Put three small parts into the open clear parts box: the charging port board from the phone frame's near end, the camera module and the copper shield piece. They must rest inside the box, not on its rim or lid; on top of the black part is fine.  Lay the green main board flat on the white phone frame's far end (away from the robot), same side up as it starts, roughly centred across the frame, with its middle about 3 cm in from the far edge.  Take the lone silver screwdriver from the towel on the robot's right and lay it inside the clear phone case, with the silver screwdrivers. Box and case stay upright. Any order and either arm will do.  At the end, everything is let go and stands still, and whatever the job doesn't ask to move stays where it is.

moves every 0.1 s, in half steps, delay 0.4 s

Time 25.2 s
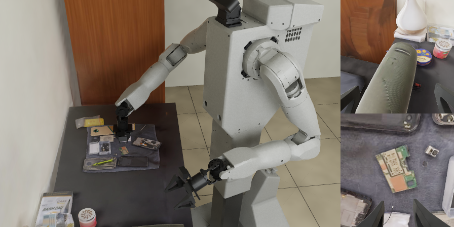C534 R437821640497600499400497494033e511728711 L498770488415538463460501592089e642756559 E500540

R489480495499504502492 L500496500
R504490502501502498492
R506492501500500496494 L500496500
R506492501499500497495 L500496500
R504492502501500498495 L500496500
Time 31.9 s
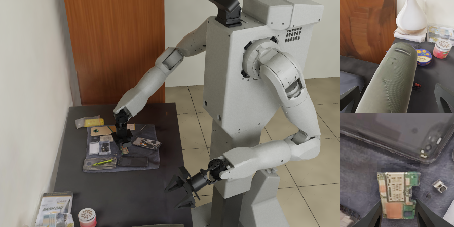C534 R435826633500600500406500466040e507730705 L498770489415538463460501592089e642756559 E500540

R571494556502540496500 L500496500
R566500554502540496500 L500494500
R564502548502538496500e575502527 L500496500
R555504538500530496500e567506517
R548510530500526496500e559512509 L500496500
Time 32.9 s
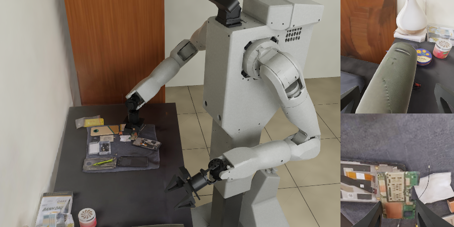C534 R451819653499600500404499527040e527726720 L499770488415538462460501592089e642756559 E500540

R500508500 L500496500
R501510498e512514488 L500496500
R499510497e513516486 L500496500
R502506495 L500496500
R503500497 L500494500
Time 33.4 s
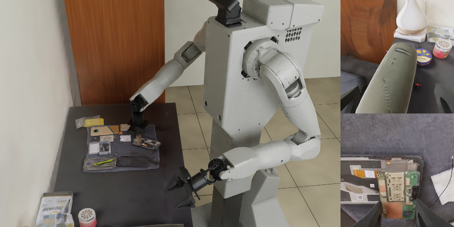C534 R455823654501600500406501533040e533729719 L499770488415538462460501592089e642756559 E500540

R501494498 L500494500
R501494498
R501494498 L500496500
R500494500
R500494500 L500496500
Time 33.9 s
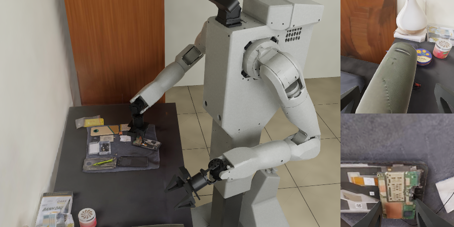C534 R456826653501600499406501534040e535732717 L499770488415538462460501592089e642756559 E500540

R500494500 L500496500
R500496500 L500496500
R499496502
R500496500 L500496500
R500496500 L500496500
R500496500 L500496500
R497500501 L500496500
R496502500 L500496500
R494504499 L500496500
R496504498 L500496500
R501504498 L500496500
R501502498e514510489 L500496500
R502500496500500500514e513510490 L500496500
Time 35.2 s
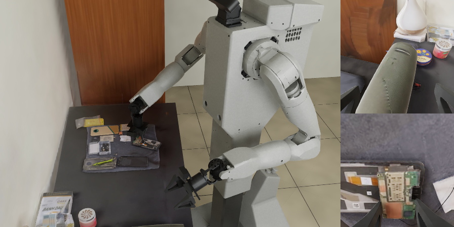C534 R455826654501600499406501534040e534732716 L499770488415538462460501592089e642756559 E500540

R505502494498502499507 L500496500
R503500497 L500496500
L500496500
L500496500
L500496500
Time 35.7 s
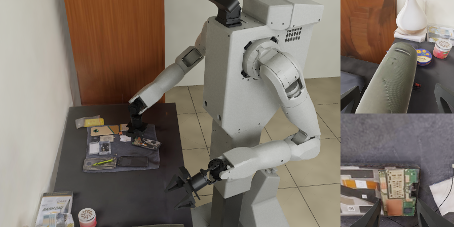C534 R454827653501600500406501533046e535734715 L499770488415538462460501592089e642756559 E500540

L500496500
R502478501 L500496500
R500460500 L500496500
R522446486 L500496500
R538440478 L500496500
R563462458499500502495 L500494500
R597490440495500496495e622570428 L500494500
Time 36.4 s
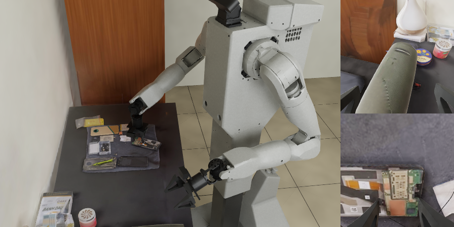C534 R455826653501600499406501533047e537735714 L499770488415538462460501592089e642756559 E500540

R597492440497502497495e619560426 L500496500
R589492443e608548430 L500496500
R577496447e591536438 L500496500
R568502451e574526448 L500496500
R542502470 L500496500
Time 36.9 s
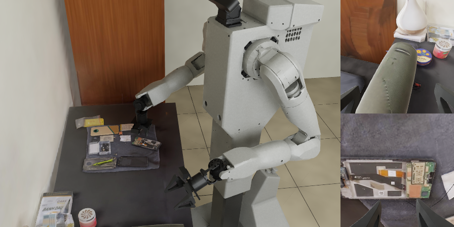C534 R463817649500600501405500533041e550741709 L499770488415538462460501592089e642756559 E500540

R523510484
R511514494e536518455 L500496500
R510516492e542524440 L498496499
R520518480
R514510482 L500496500
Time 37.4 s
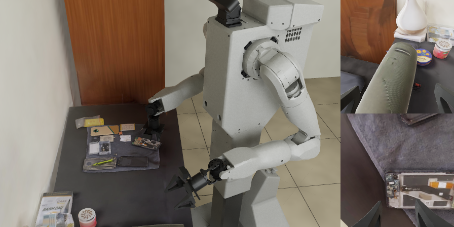C534 R478818639501600499406502534040e568749697 L499770488415538462460501592089e642756559 E500540

R504506495e526514452 L500496500
R497506503e529518441 L500496500
R502512495e531518435 L500496500
R511516481 L500496500
R502508490 L500496500
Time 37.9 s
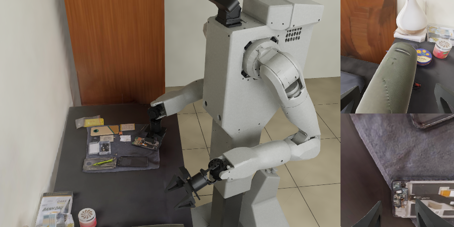C534 R480822637501600500406501533040e575753688 L499770488415538462460501592089e642756559 E500540

R494500499e506506472 L500496500
R493494501e507504475 L500496500
R498494495 L500496500
R502496490 L500496500
R499496497 L500496500
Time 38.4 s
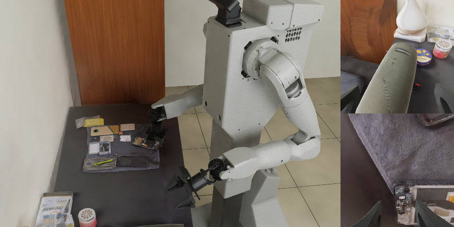C534 R481825637501600500406501533040e580756679 L499770488415538462460501592089e642756559 E500540

R498494499 L500494500
R498494499 L500496500
R498494499
R498496499 L500496500
R500496500 L500494500
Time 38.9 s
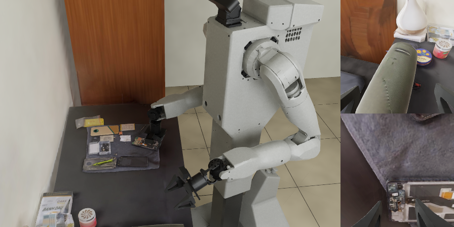C534 R479825638500600500406500534040e581757676 L499770488415538462460501592089e642756559 E500540

R500496500 L500496500
hold
L500496500
R500496500 L500494500
R503502499 L500496500
R508508497
R507510499e516504464 L500496500
R503508499e516506455 L500496500
R504506495 L500496500
R501504494 L500496500
R497502501 L500496500
R499502502e508502468 L500496500
R499500502500500500495e507502470 L500496500
R502500496498502499495 L500496500
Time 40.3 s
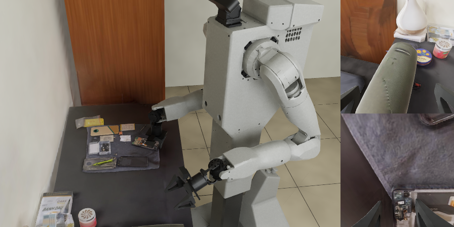C534 R481828637501600499406501534040e583758670 L499770488415538462460501592089e642756559 E500540

R504498491498500499492 L500496500
R503498497501500498492 L500496500
R503498499501500498492 L500494500
R503498499500500500492 L500496500
R502498501500500500492
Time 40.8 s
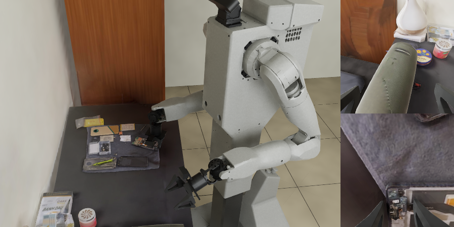C534 R480828638500600500406500534034e584759666 L499770488415538462460501592089e642756559 E500540

R499498502500500500492 L500496500
R497496503500500500492 L500496500
R499498502500500500495 L500496500
R501498503500500500495 L500496500
R497478501500496500506 L500496500
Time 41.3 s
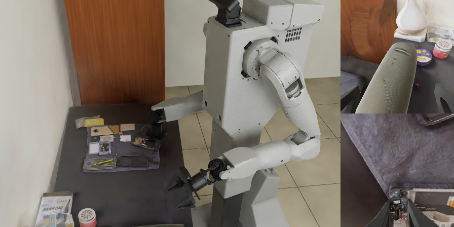C534 R480828637501600499406501534021e584759666 L499770488415538462460501592089e642756559 E500540

R496458500500494500500
R466448502502486501500 L500496500
R440450502501480503500 L500496500
R436460502501480503500e437504524 L500496500
R428464500500484504500 L500496500
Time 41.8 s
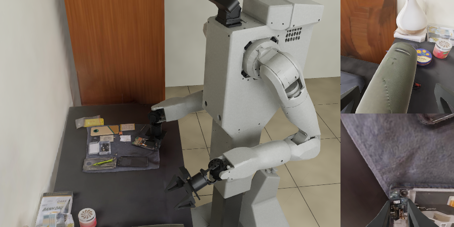C534 R480827637501600499406502533020e583759667 L499770488415538462460501592089e642756559 E500540

R428472500499486502500 L500496500
R423476501500486500500 L500494500
R442478498499490502500e432492533 L501496498
R437478498499490502500e429488536 L500496500
R432482505502490501500 L500496500
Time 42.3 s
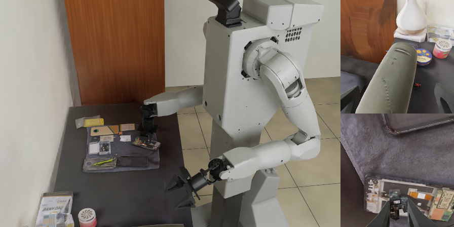C534 R469819638501600500402501520020e571760673 L499770488415538462460501592089e642756559 E500540

R422484509502490501500 L500496500
R435478497498492504500e435488519 L500496500
R439480495497490501500e432482524 L500496500
R434486505502488501500 L500496500
R421488510502490501500 L500496500
